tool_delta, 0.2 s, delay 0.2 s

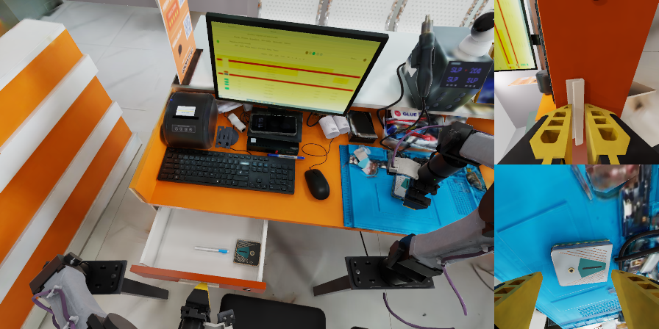R 499 669 323, 3 100 5, 45 -6 89, 93. L -114 753 58, 16 28 95, -3 96 -28, 12. Camera 707, 1 86 52, 100 -1 0

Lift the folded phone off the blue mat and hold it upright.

R502511485493500495501 L500500500500500500488
